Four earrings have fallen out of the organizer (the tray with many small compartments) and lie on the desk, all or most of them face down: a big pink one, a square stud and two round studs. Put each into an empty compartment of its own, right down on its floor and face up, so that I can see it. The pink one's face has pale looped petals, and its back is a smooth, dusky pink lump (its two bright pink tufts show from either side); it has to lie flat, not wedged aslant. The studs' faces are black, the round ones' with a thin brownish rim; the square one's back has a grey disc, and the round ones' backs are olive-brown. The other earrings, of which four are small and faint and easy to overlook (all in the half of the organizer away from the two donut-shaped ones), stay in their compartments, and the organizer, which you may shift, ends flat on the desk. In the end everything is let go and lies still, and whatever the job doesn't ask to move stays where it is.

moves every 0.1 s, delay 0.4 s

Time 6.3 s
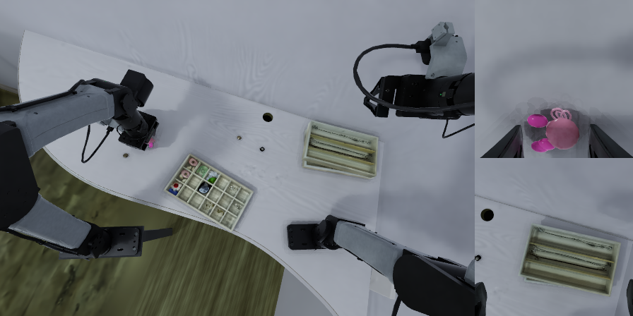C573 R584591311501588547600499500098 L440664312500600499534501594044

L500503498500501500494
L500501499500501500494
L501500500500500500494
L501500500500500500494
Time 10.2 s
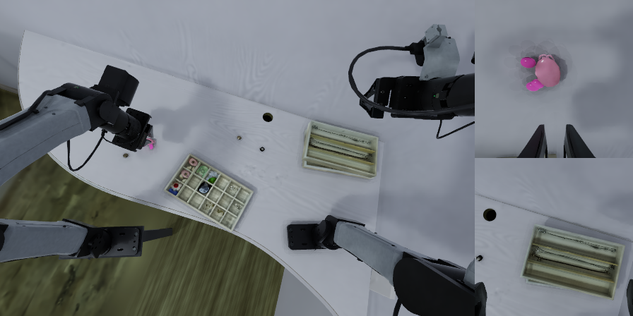C573 R582592311499588548600500502098 L445652310516598512533483593014

hold
L500500500500500500507
hold
hold
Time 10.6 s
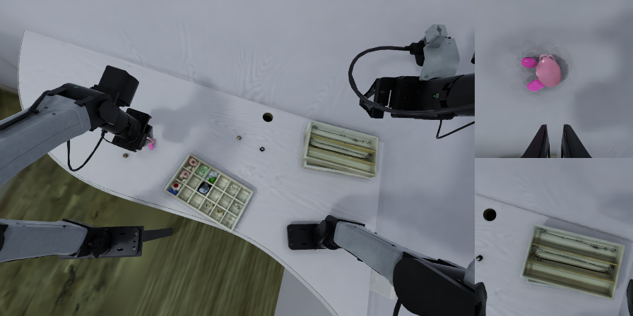C573 R582592311499588548600500502098 L445652309516598512533484593011

L500500500500500500507
hold
hold
L500500500500500500507
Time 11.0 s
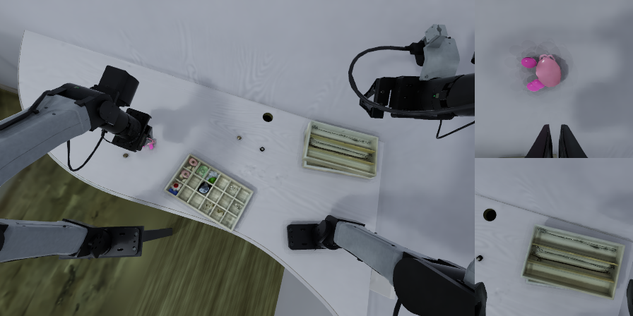C573 R582592311499588548600500502098 L445652309516598512533484593008

hold
hold
L500500500500500500507
hold
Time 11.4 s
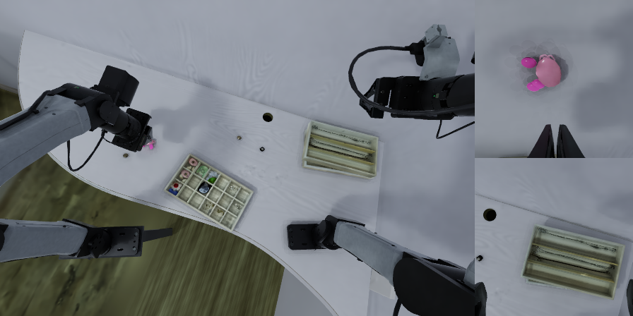C573 R582592311499588548600500501098 L445652309516598512533484593006

hold
L500500500500500500507
hold
hold
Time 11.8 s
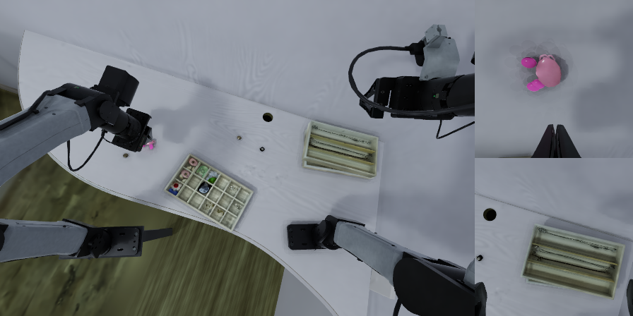C573 R582592311499588547600500501098 L445652309516598512533484593002

hold
hold
L499501501499499501522
L497502501497498503522
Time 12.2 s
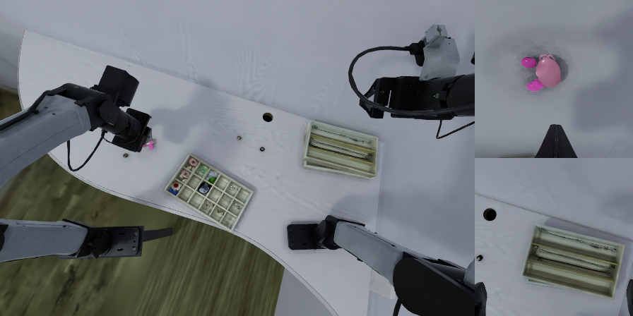C573 R582592311499588547600500501098 L445652309516598512533484593000

L494506501494496507516
L492509503492495509500
L493508504493496508500
L494508503495496506530
L495507502496497505530
L496508503497497505516
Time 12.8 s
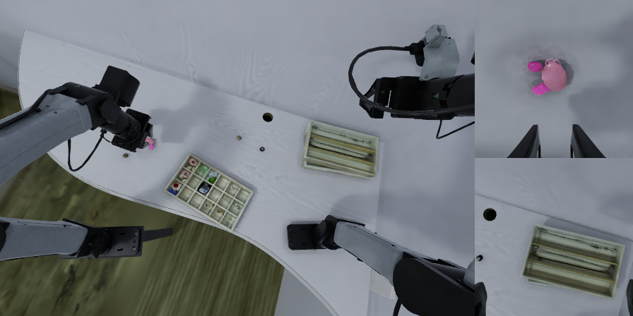C573 R582592311499588547600500501098 L443653309512599509532487594024

L497508503497498505500
L498508504497498505500
L498508504497498504500
L499505504498499503500
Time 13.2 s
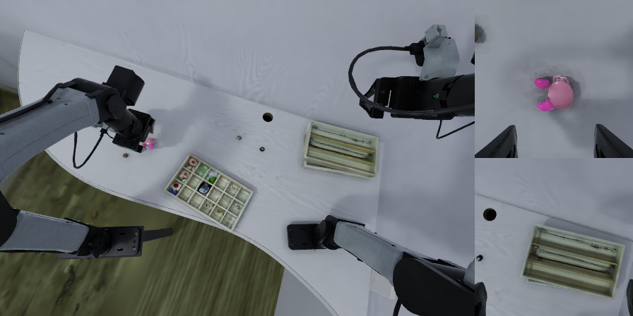C573 R582592311499588547600500501098 L441656309506600504529494595053

L499503504498499502500
L500500504
L500500504
L500501502
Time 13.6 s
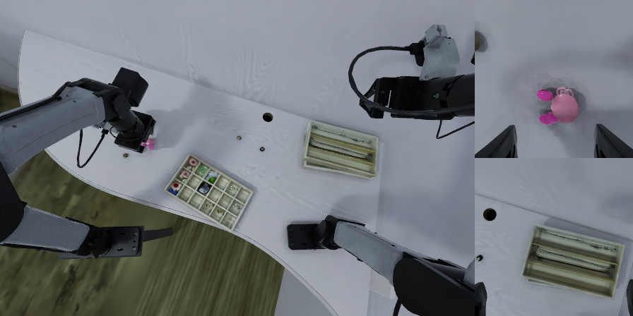C573 R582592311499588547600500501098 L440659310502600502528498596054

hold
hold
hold
hold
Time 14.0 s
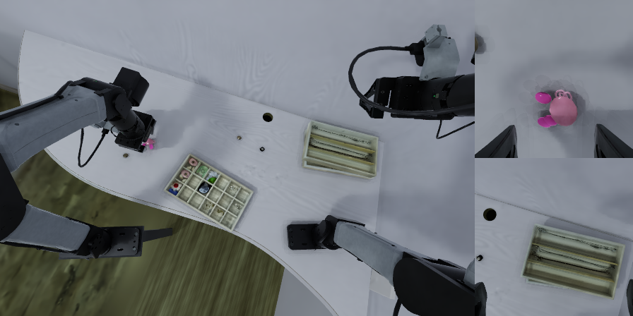C573 R582592311499588547600500501098 L440659310502600502527498596054

hold
hold
L501504500
L501508501
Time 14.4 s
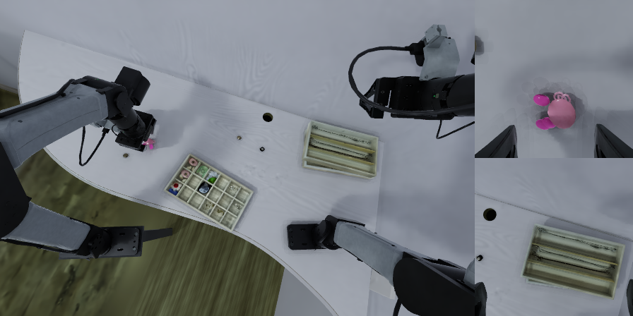C573 R582592311499588547600500501098 L440659310501600501527499596054

L501511501500501501500
L501512502
L501510501
L500511501501500500495
L499512499501500500495
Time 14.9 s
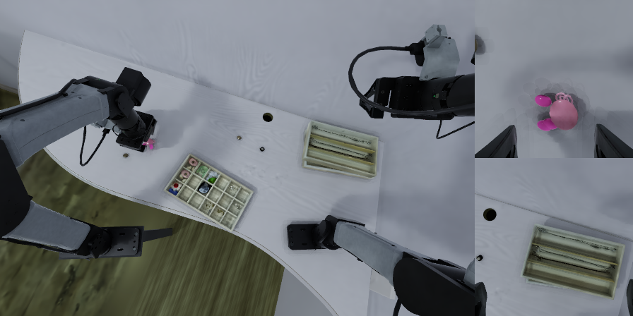C573 R582592311499588547600500501098 L440660310500600499527500596054

L499513498
L499513498
L500511499
L500509499500500500495
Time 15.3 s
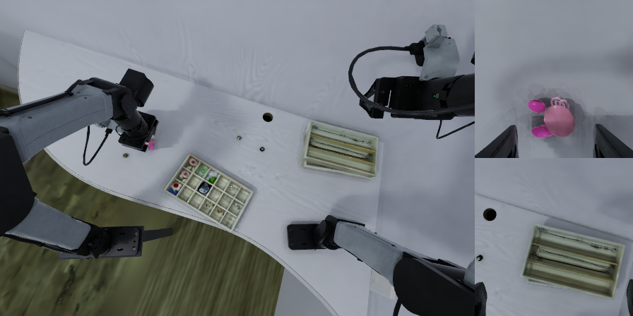C573 R582592311499588547600500501098 L441662311500600500528500596051

L500507499500500500495
L499506498500500500494
L500504499501500500494
L499504499501500500494
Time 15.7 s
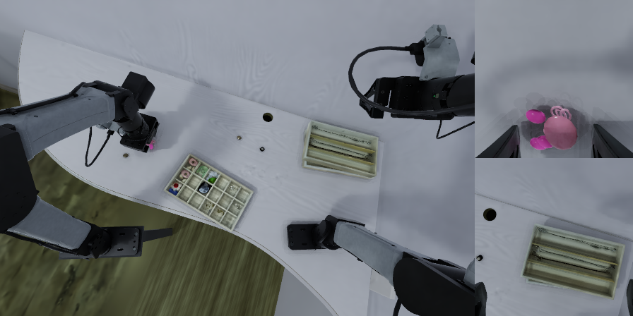C573 R582592311499588547600500501098 L441664311499600500528500596049

L499504498501500500494
L499503498500500500494
L500502499500500500494
L500501499500500500494
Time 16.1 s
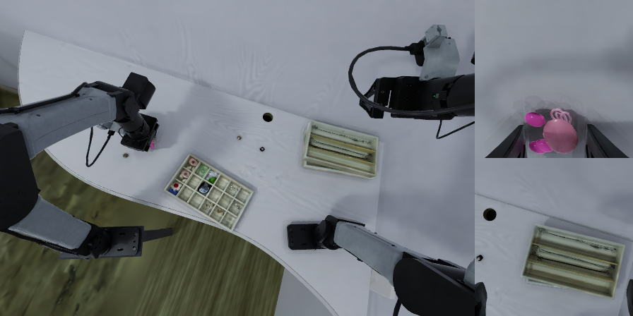C573 R582592311499588547600500501098 L441665311499600500528501596041

L500501499500500500494
L499501498499500500494
L499501497499500500494
L499501498499500500495
